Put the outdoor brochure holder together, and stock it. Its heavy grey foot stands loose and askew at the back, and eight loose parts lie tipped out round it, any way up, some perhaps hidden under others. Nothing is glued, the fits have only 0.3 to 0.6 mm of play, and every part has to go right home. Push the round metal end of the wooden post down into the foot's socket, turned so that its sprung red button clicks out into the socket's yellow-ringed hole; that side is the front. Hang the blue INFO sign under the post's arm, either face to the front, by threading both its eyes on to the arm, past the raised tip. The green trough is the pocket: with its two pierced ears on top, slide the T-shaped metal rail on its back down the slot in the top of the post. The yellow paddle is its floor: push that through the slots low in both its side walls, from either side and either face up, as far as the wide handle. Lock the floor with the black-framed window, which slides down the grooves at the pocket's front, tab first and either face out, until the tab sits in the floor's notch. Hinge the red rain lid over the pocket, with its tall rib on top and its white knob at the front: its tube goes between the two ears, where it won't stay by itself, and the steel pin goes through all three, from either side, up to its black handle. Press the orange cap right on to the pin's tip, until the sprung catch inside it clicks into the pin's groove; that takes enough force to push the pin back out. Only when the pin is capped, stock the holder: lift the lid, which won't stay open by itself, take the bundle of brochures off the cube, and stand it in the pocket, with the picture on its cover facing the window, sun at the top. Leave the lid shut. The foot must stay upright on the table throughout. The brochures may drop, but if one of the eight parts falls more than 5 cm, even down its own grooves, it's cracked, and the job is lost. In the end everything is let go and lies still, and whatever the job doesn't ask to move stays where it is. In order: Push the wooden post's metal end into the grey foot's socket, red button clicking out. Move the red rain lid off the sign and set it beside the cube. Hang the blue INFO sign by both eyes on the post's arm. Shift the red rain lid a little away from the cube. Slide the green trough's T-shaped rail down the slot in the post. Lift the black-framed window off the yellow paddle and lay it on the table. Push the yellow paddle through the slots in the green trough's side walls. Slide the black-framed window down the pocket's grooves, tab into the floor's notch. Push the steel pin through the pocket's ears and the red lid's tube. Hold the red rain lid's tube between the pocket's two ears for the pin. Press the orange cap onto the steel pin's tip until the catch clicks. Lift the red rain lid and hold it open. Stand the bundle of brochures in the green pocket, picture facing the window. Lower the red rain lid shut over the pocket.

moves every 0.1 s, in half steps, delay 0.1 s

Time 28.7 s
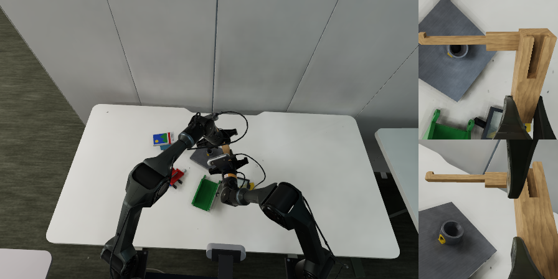C558 R524731377500533594591460514028 L516721379536591522591460513045

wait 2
L508518503
L515530509
L517538513500502498500
L517532515
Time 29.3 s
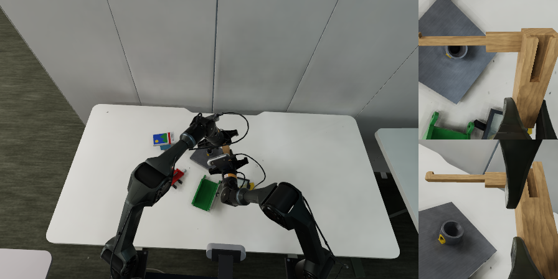C558 R524731377500533594591460514028 L517724380536591521591461513045

L515524515
L511512511
L509508509
L508508507
